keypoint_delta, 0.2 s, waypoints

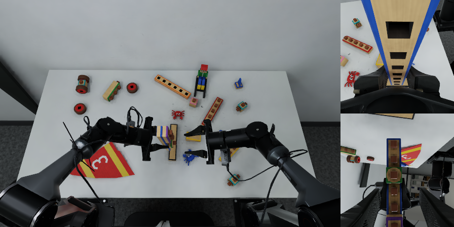R 72 696 214, -86 51 5, 2 13 -99, 53. L -11 713 226, 78 62 5, -3 11 -99, 31. Camera 884, 1 91 42, 100 -1 0

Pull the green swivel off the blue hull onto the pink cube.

R492510502500500503498496493 L500501498503495507503501477
